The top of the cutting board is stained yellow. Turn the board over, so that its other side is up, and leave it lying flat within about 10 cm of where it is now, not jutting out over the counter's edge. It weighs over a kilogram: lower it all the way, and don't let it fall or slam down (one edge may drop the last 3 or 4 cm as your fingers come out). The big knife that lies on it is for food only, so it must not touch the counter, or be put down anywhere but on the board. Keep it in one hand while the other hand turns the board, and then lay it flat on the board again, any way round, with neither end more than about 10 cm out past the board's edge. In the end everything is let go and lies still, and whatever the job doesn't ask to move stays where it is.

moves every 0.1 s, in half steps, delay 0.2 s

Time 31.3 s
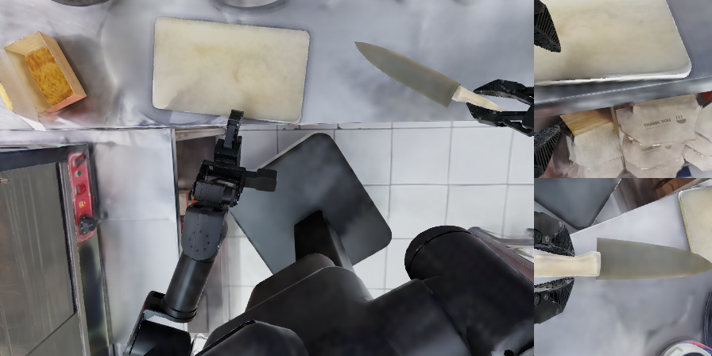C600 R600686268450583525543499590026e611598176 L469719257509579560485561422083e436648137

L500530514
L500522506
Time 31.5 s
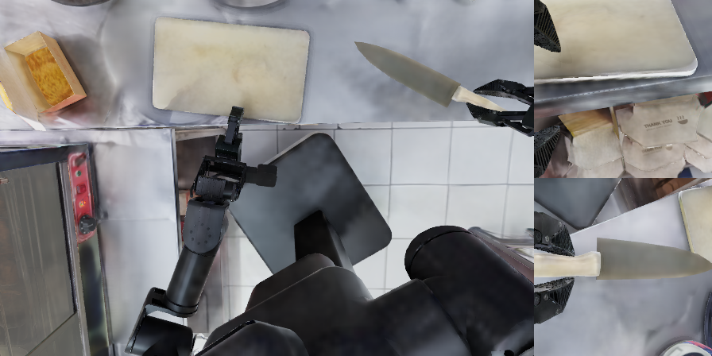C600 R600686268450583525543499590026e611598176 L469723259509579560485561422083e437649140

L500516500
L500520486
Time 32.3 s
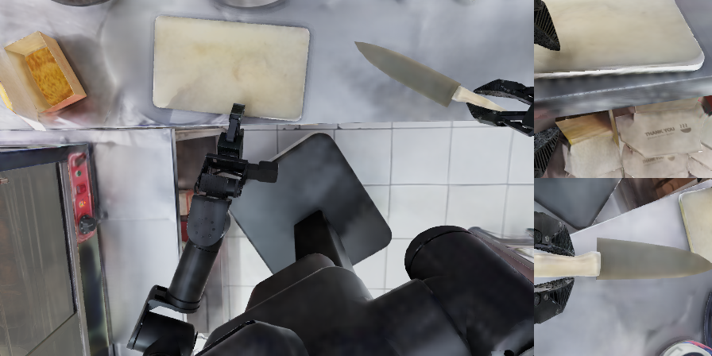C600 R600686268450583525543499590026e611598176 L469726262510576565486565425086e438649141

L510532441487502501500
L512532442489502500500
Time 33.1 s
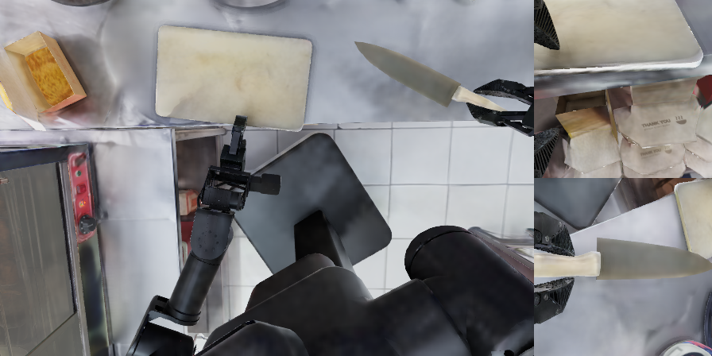C600 R600686268450583525543499590026e611598176 L471726254509576565486565425087e438648135

L507534463489502500500
L507532463489502500500
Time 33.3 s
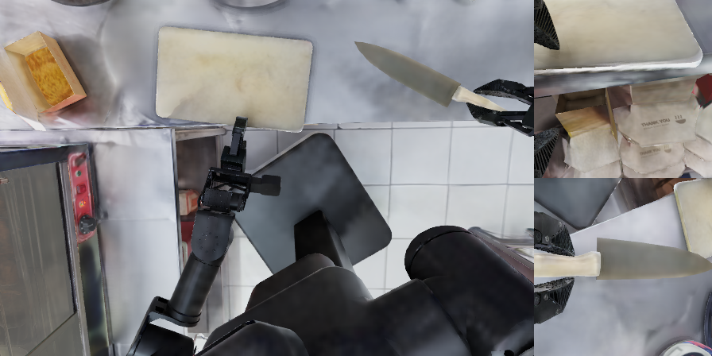C600 R600686268450583525543499590026e611598176 L471726254509576565486565425087e438648134

L507532463489502500500
L507534463489502500500
L507534463489502500500
L510532455490502501500
L510532447490502501500
L513532441489502500500
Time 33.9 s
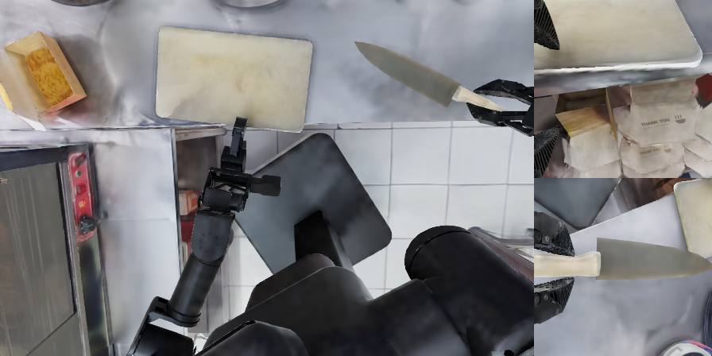C600 R600686268450583525543499590026e611598176 L471726254509576565486565426087e438648134

L513532441487502501500
L513530441487502501500
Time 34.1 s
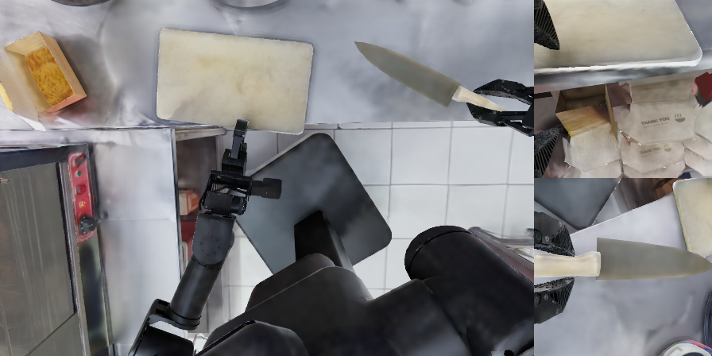C600 R600686268450583525543499590026e611598176 L471726252509576565486565426087e438648132

L513530441489502500500
L513530441489502500500
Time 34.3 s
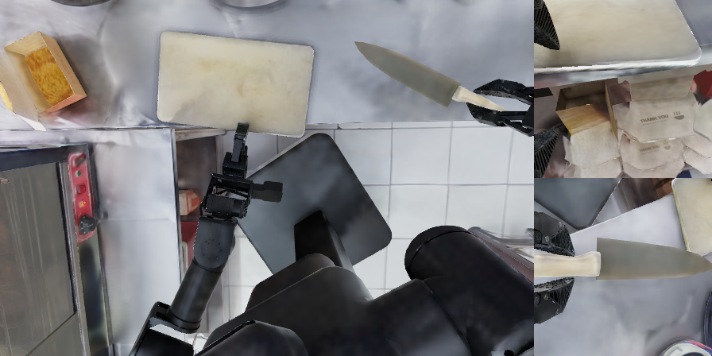C600 R600686268450583525543499590026e611598176 L472726250509576565486565425086e438647130

L513530441489502500500
L513530441489502500500
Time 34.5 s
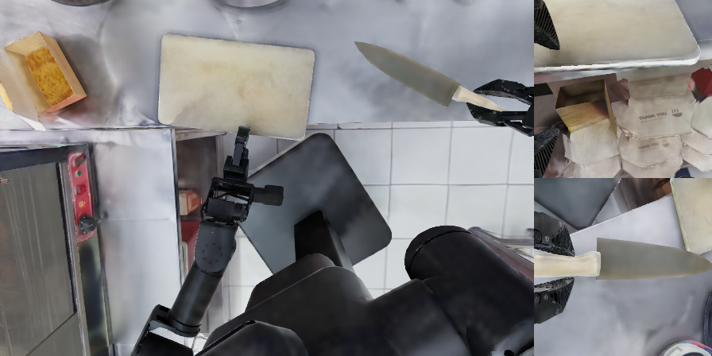C600 R600686268450583525543499590026e611598176 L472726247509576564486565425086e437647129

L513530441489502500500
L515530442489502500500
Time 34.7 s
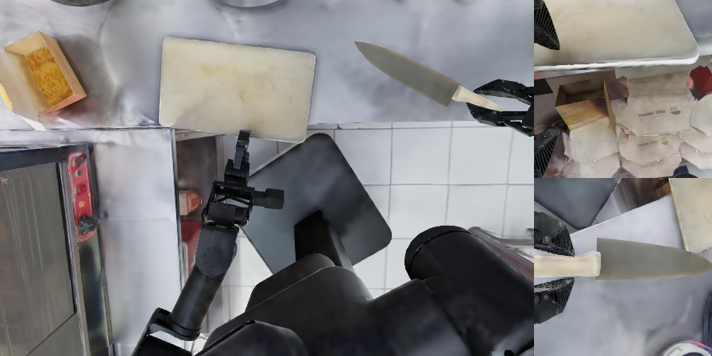C600 R600686268450583525543499590026e611598176 L473726245509576564486565425086e437646127

L515530442489502500500
L515528442489502500500
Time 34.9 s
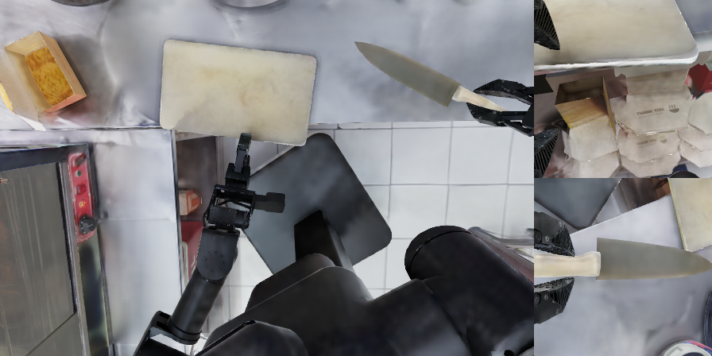C600 R600686268450583525543499590026e611598176 L473726243509576564486565425086e437646125

L513528441489502500500
L513528441489502500500
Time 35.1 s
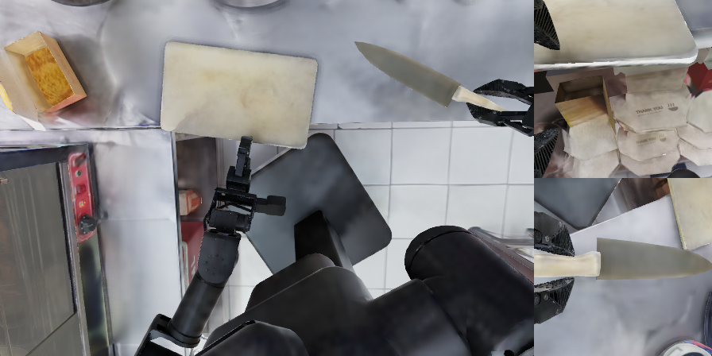C600 R600686268450583525543499590026e611598176 L474726241509576564486565425086e437645124

L515528442489502500500
L511514451489502500500
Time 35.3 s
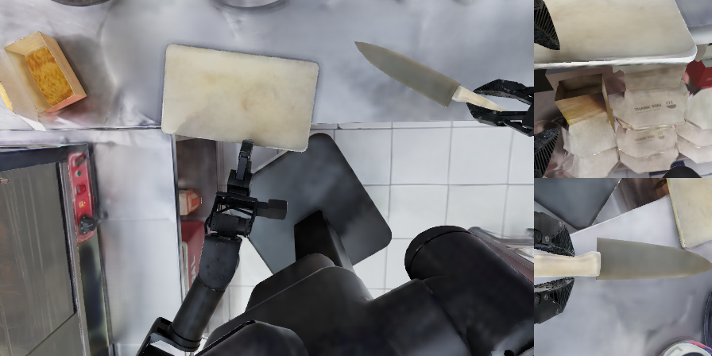C600 R600686268450583525543499590026e611598176 L475726238509576564486565425086e437645122

L510500458489502500500
L507488469492502500500
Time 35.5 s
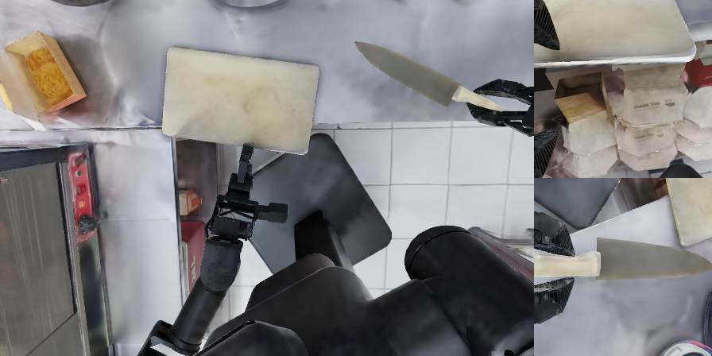C600 R600686268450583525543499590026e611598176 L475726236509577564486564425086e437644120

L506478480
L503482492
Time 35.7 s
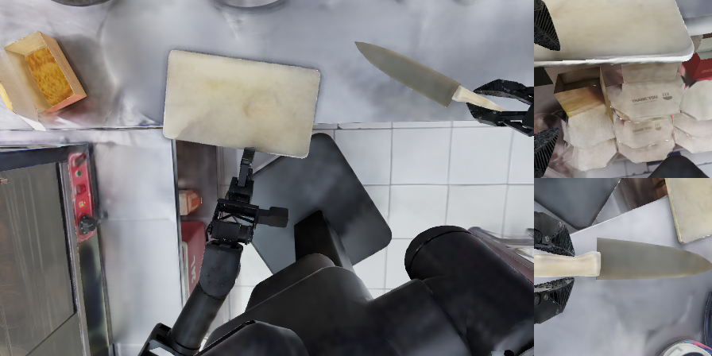C600 R600686268450583525543499590026e611598176 L476725233509579561485562423084e436643119

L501492499
L500500497500498500514e509500492
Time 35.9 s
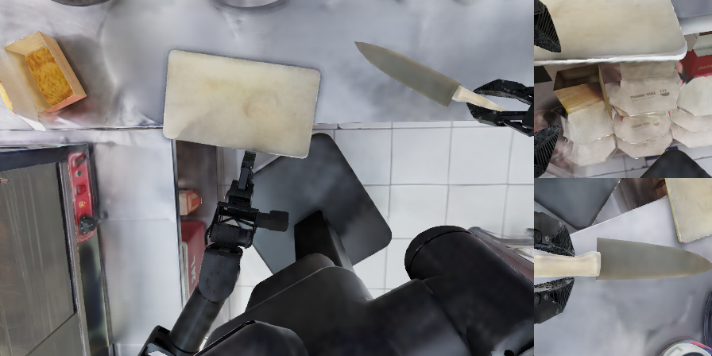C600 R600686268450583525543499590026e611598176 L476723231510579560485561422082e436642118

Le509500492
L500500497499500499496
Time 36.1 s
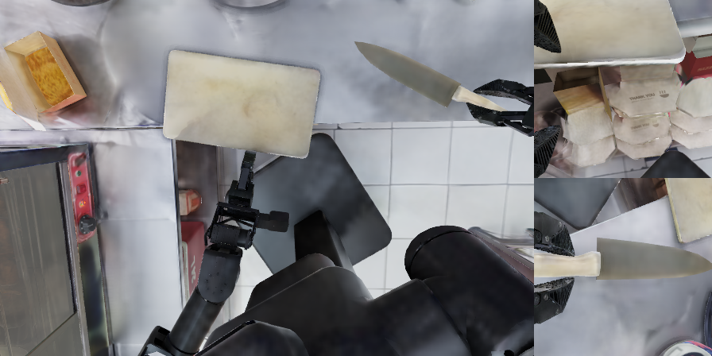C600 R600686268450583525543499590026e611598176 L476723231510579560485561422082e436642117

L499500499500500500491
L496498501501500501490
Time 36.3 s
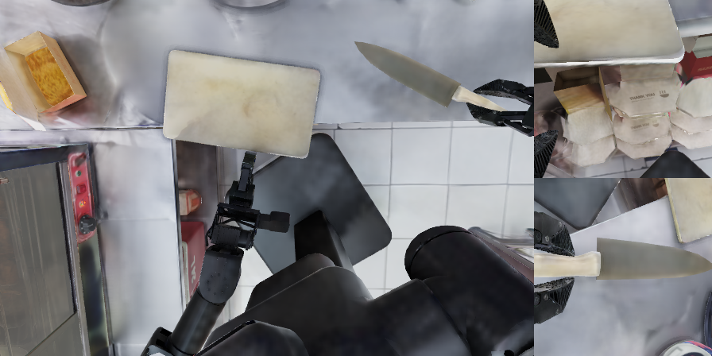C600 R600686268450583525543499590026e611598176 L477723231510579560485561422091e437642117

L499500501500500500495
hold
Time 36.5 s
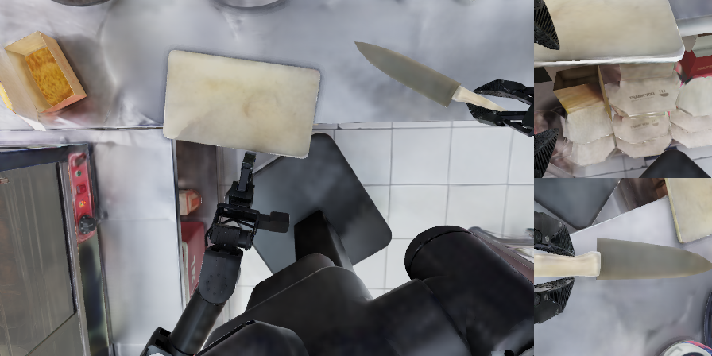C600 R600686268450583525543499590026e611598176 L476723231510579560485561422084e436642117

hold
hold
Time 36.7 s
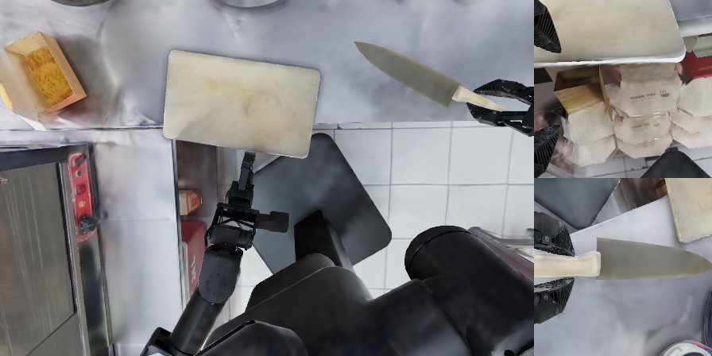C600 R600686268450583525543499590026e611598176 L476723231510579560485561422081e436642117

hold
L497498506509498497495
L491496511517498498495
L477500519533498497490
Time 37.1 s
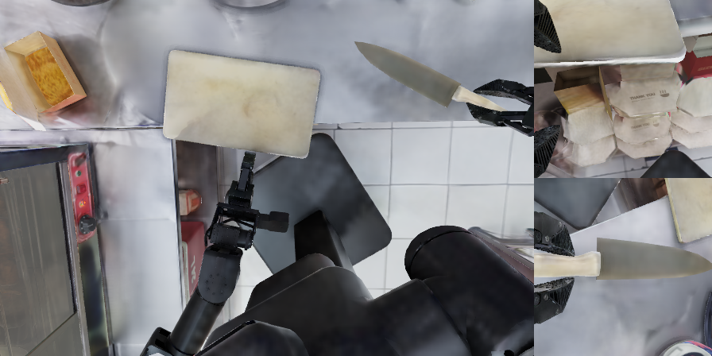C600 R600686268450583525543499590026e611598176 L476722232510578561485562423081e436642117

L469498532545498493492
L461502531553496492491
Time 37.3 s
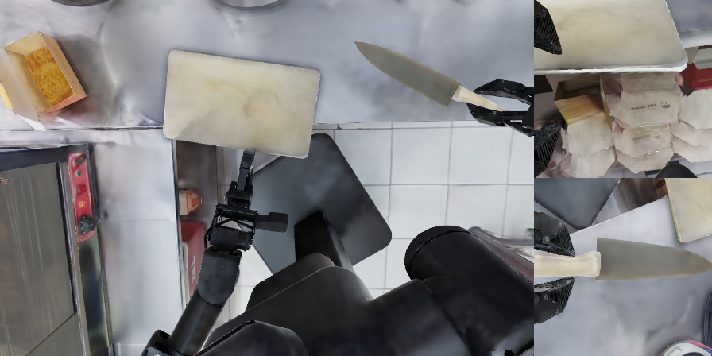C600 R600686268450583525543499590026e611598176 L476721234511571569487570430077e436642116

L459498538558496492494
L465504539548496493500
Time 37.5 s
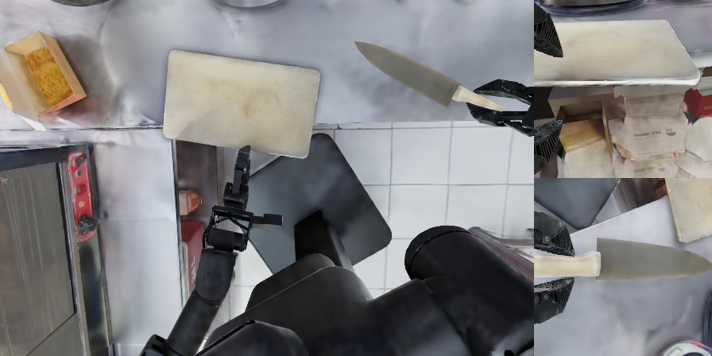C600 R600686268450583525543499590026e611598176 L473719239512556582490583445072e435641115

L469504543538496494500
L482496539523498498487
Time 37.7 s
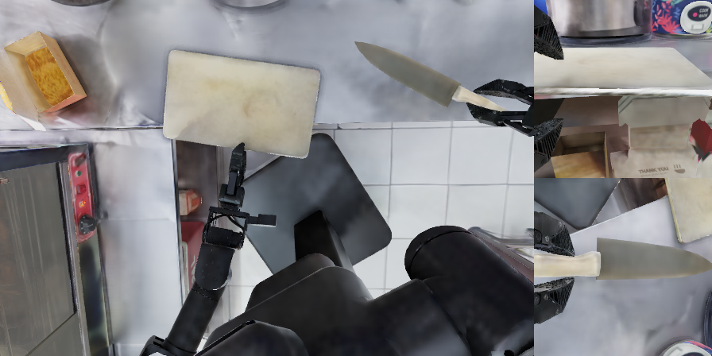C600 R600686268450583525543499590026e611598176 L469718242513537592494593464068e436642117

L488492534510498502487
L496474525506500500477
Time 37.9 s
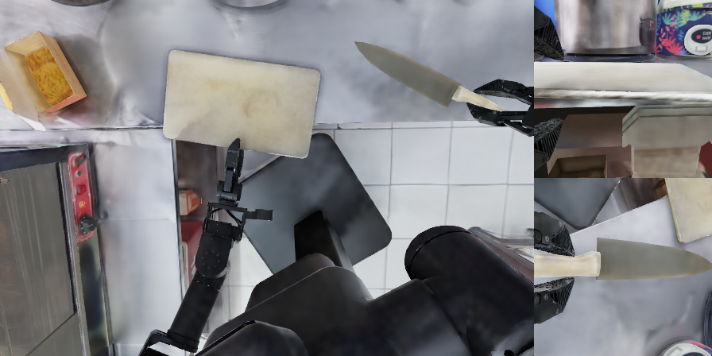C600 R600686268450583525543499590026e611598176 L467718246513525596497597475066e438645122

L498464516503500500482
L497458508501500501486
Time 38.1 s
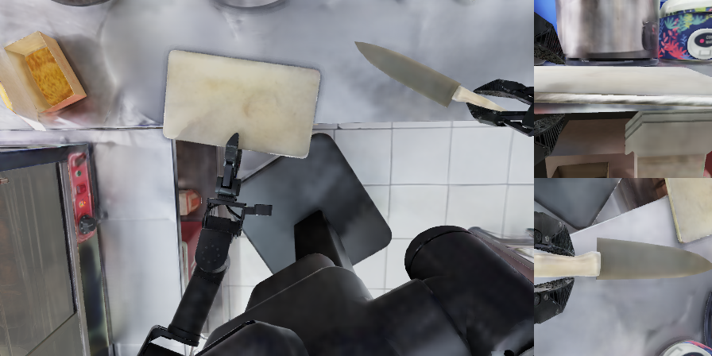C600 R600686268450583525543499590026e611598176 L466717249512522597497597478056e438646124

L500452506503500500493
L501458507
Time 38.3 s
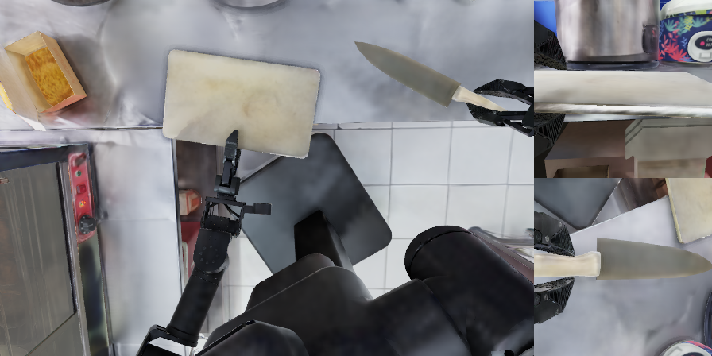C600 R600686268450583525543499590026e611598176 L466714250512523596496597477045e438645123

L501466507
L500478506503500500460
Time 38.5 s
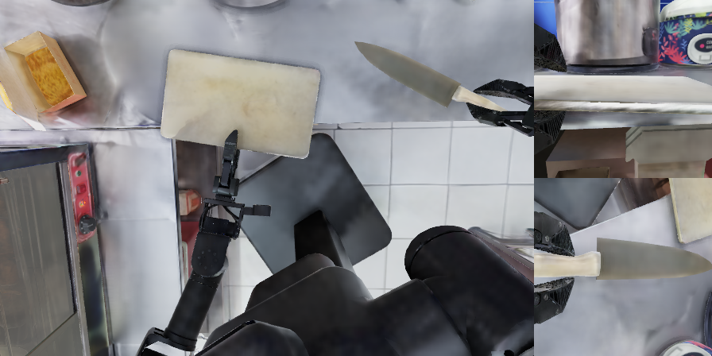C600 R600686268450583525543499590026e611598176 L466711250512523596496597477041e437644121

L498486504503500500460
L498488507503500500469e509502497
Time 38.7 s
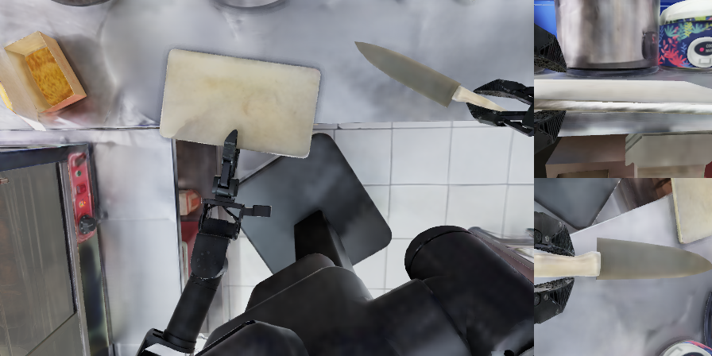C600 R600686268450583525543499590026e611598176 L466709250512523596496597477037e436644120

L498492507503500500485e509502497
L499498501501498499486
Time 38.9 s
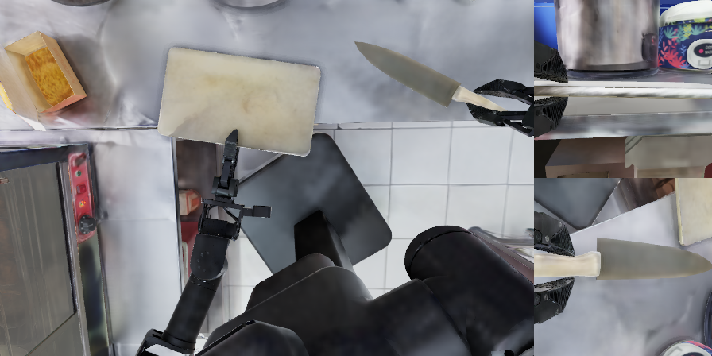C600 R600686268450583525543499590026e611598176 L466708251512522597496597478016e436644120

L497498500500498500486
hold
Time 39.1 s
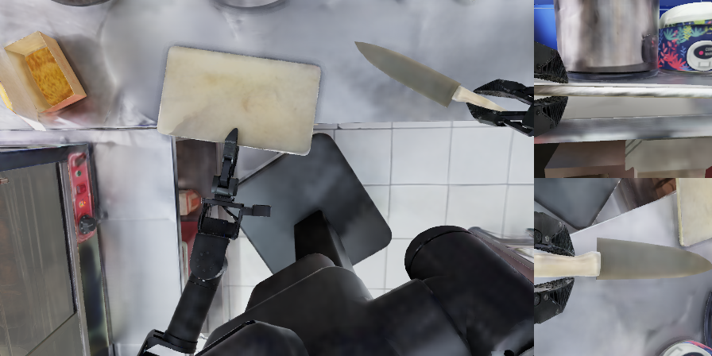C600 R600686268450583525543499590026e611598176 L466707251512522597496598478015e437644120

L499490499
L499484496
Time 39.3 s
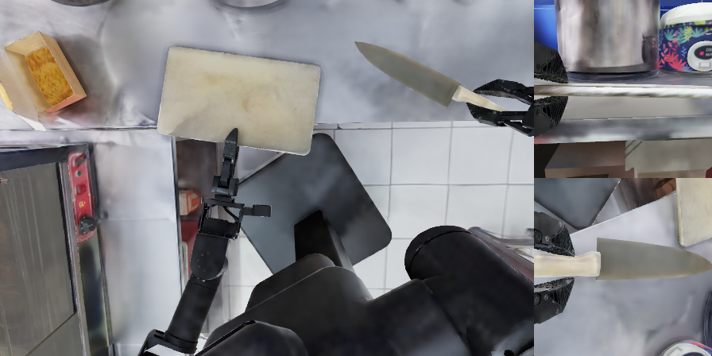C600 R600686268450583525543499590026e611598176 L466707251512522597497598478015e437644120

L499472490
L500462489
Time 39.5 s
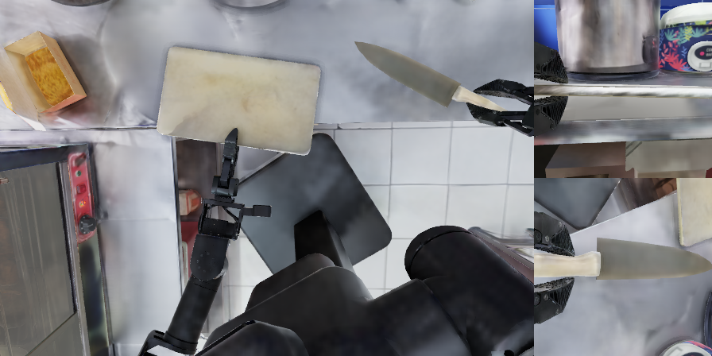C600 R600686268450583525543499590026e611598176 L466707251512522597497597478014e437643119

L503460494
L504458502507502499490
